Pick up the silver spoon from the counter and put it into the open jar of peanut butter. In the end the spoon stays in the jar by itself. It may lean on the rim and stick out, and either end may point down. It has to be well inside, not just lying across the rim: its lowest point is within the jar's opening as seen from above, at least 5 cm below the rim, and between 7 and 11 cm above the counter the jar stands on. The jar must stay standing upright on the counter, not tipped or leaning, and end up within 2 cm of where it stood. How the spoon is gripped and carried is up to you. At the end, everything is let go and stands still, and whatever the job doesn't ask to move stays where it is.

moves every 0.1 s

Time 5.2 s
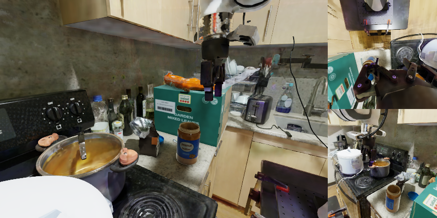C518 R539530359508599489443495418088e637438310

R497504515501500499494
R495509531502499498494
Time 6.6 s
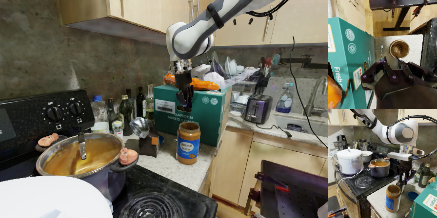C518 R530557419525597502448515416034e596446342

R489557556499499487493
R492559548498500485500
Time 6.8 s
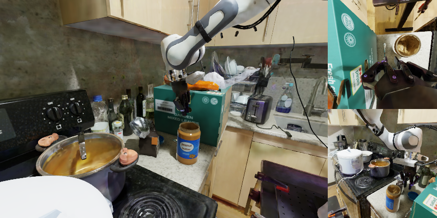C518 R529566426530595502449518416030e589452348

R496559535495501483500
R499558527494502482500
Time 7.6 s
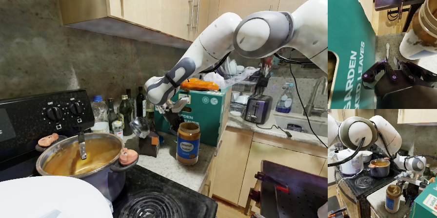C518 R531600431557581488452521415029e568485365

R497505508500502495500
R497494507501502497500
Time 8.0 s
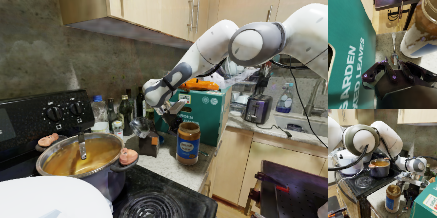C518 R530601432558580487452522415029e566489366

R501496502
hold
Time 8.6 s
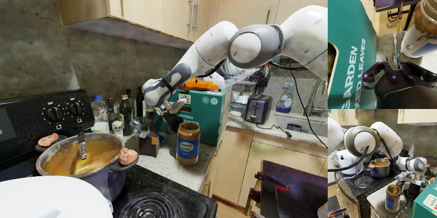C518 R531601433560579487451523416029e566490367

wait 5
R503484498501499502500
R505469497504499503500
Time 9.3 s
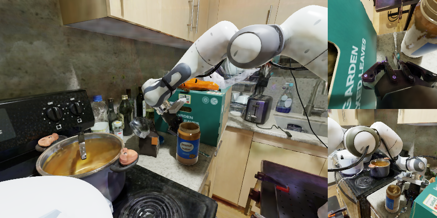C518 R530599433559579488451523416029e566489366

R508448495507498504500
R511431493509498506500
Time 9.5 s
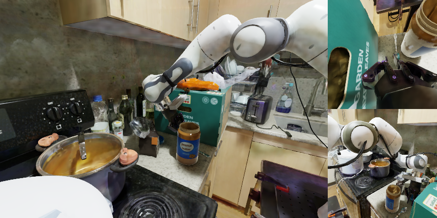C518 R530593434559580489451525417029e567484364

R517422488511497509500
R522420483511496512500
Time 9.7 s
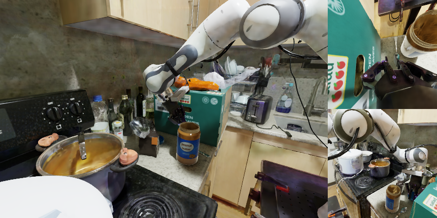C518 R531581434556583494450527418029e571475361

R531431474510495517500
R538441466509494522500
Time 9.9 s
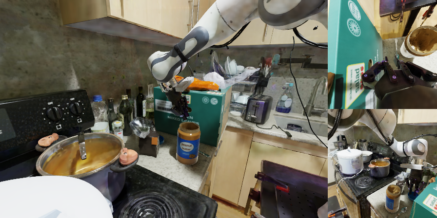C518 R533570433549587499449527418029e578463355

R543458459507493525500
R546471455505492527500
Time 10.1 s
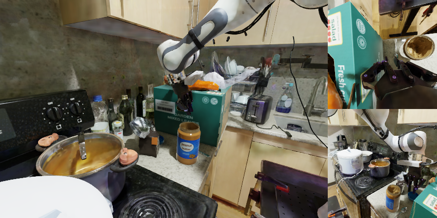C518 R537563430539592503448525418029e588453349

R546483452503492528500
R544490451502492529500
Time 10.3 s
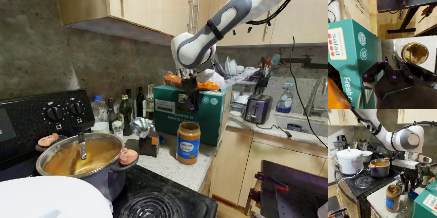C518 R543561425527596505447519417029e599445342

R540496452502491530500
R537500454503491530500
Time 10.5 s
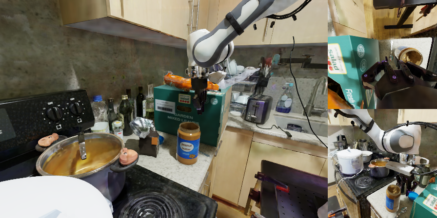C518 R548561420513599505447511416029e609440336

R533508457504491530500
R531514460505491529500
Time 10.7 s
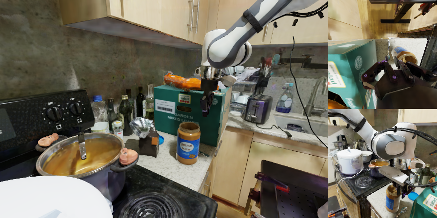C518 R552562415499600505448504415029e617438330

R524527467507491527500
R519536473508492524500
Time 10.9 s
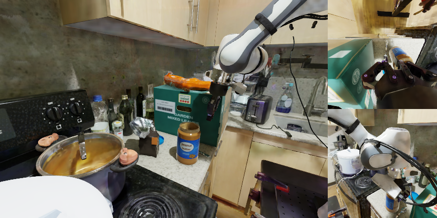C518 R555567412484599506450498413029e622437328

R510542481509493518500
R504544488509494513500
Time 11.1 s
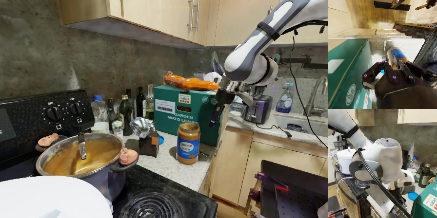C518 R557573408474596508452494412029e623437329

R499544496509495509500
R498546504510495506500
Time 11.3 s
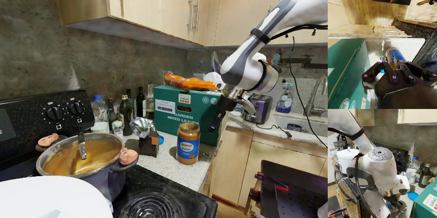C518 R556578406467594509453492412029e620438331

R499549510511496503500e426516521
R499553515511496503500e418523522
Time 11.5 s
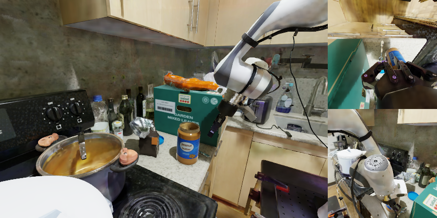C518 R555583405464593510454492411029e613439333

R498558517512496502500e415528524
R498563517512496502500e416534526
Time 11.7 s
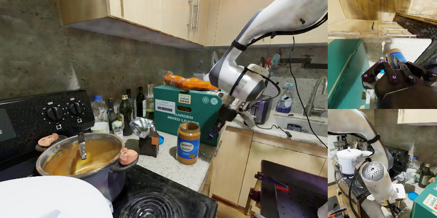C518 R555588406461591513454493411029e605441335

R498553514510495501500e432529522
R500540513508496499500e450524517
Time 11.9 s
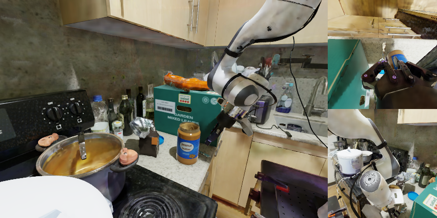C518 R553595407458589516455495411029e597445338

R503526511505496496500
R506513508503497496500
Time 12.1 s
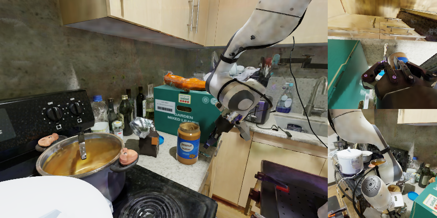C518 R553599409459590517456497410029e591447339

R506505505503498497500
R507502502502498498500
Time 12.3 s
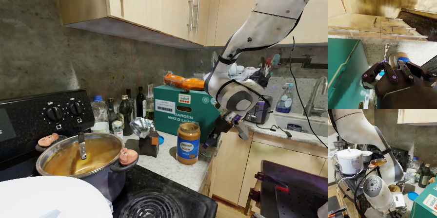C518 R552599410459590518457498410029e590448340

R508501500502498498500
R508502499
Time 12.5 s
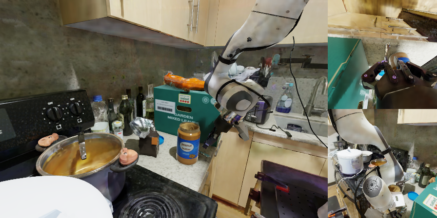C518 R553599410459590518458499409029e590448340

R508502499
R507502498
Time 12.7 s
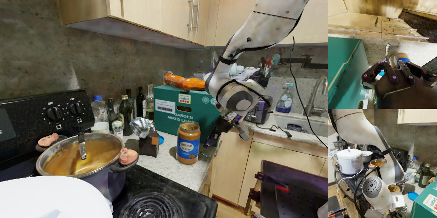C518 R553599410459590518458500409029e590448340

R505501497
R503500497
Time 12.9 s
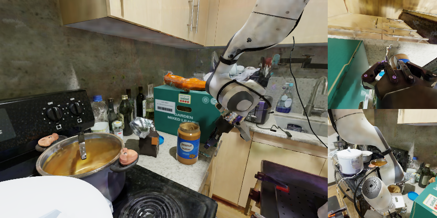C518 R554600410460590518458500409029e590448340

R501499498
hold
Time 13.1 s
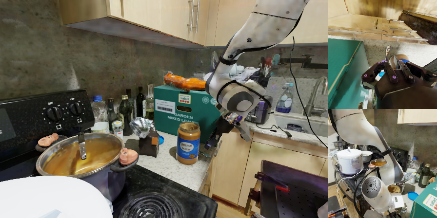C518 R555600410461590518459500409029e590448340

hold
hold
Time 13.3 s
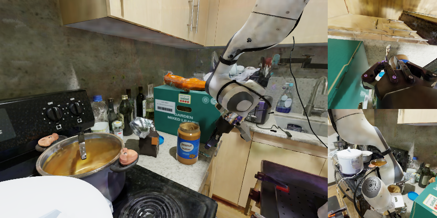C518 R555600410461590518458500409029e590448340

R499498500
R499498500
R499498500
R499498500
R499498500
R499498500
R497503503
R495509505500502500500
R492517509
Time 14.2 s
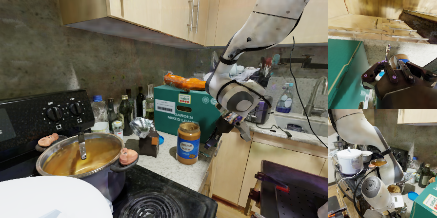C518 R554600410460590519457500410029e590448340

R490525514500502500500
R489531516
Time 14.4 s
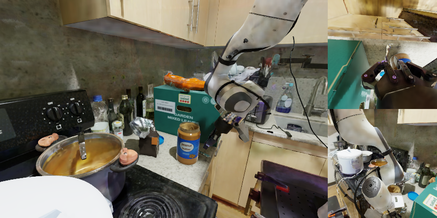C518 R553601411460590520455500411029e588449341

R489535517500500499500
R491533516
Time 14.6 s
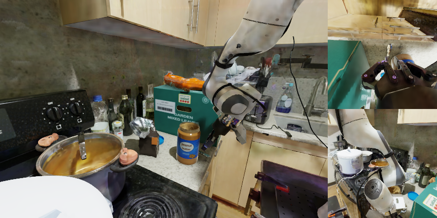C518 R552604412461590520454500411029e584452342

R492529513
R493525511
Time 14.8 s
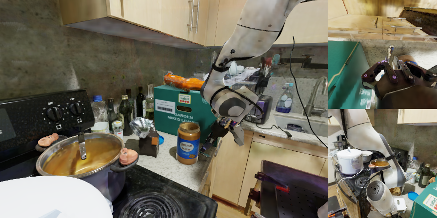C518 R551607413461590520454500411029e581454343

R494521509
R495517508500498500489
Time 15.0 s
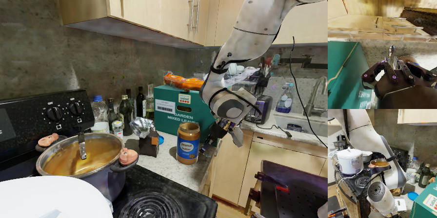C518 R551609414462590520454500411028e580455344

R496514507500498500489
R496511506500498500492
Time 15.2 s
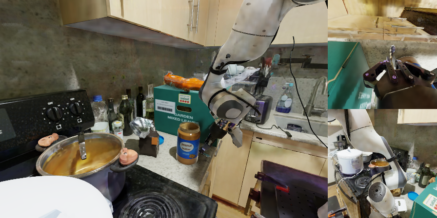C518 R551609414462590520454500411018e579456344

R496510505
R497510504
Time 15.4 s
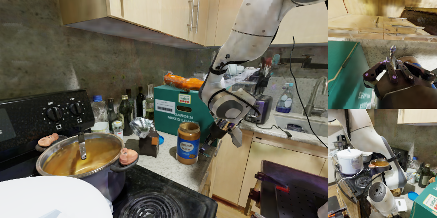C518 R550609415462590520454500411019e579456344

R497510503
R498510503
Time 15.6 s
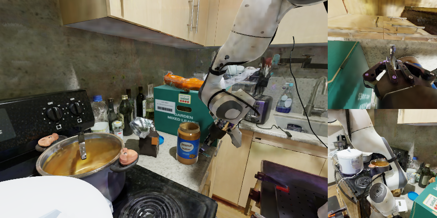C518 R550610415461590520454500411019e578457344

R499508502
R499505502
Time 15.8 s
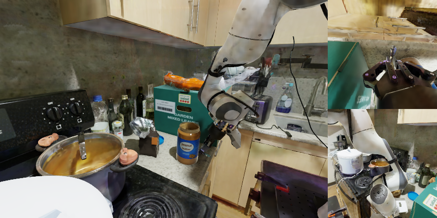C518 R550612415462590519455500411019e577458345

hold
R499499500500500501481
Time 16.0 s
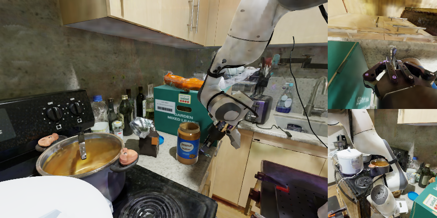C518 R549612416462590519455500411018e576459345

R500498499500500501481
R501498499500500500484
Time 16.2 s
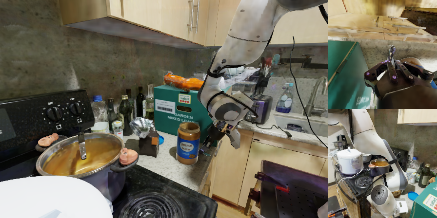C518 R549612416461590519455500411011e576459345

R501498499500500500490
R501498499500500500490
R501498499500500500490
R501498499
R501498499
R501498499
R501498499
R502490498
R503481497
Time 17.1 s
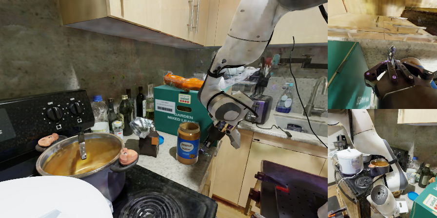C518 R549612416461590519455500410010e577458345

R505465496500502499490
R508451495500504497490
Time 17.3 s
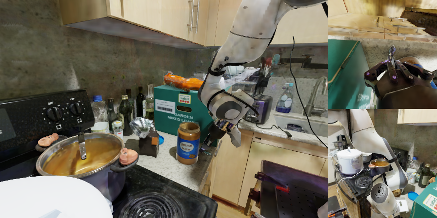C518 R550609416463591520455501410010e579456344

R508438494499507495490
R506432490498509494490
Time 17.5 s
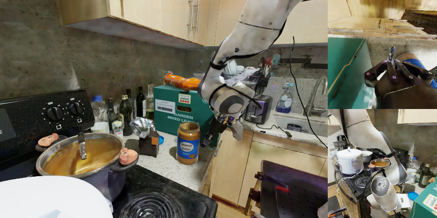C518 R552602417467592520453502412010e585452342

R502446488499508496490
R501452486498507497490
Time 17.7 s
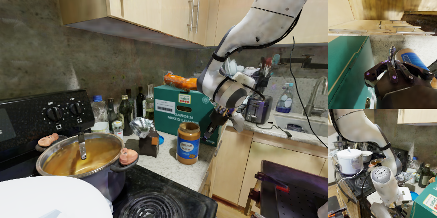C518 R552593417469593521450503413010e592447339

R502463485498506498490
R505457486496506496490
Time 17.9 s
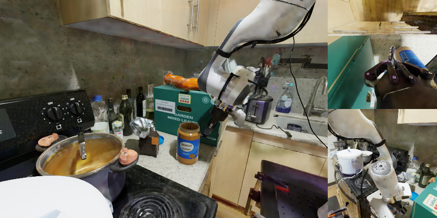C518 R553589416472594520449503414010e597444337

R506448486495507496490
R508439485493507497490e600478477
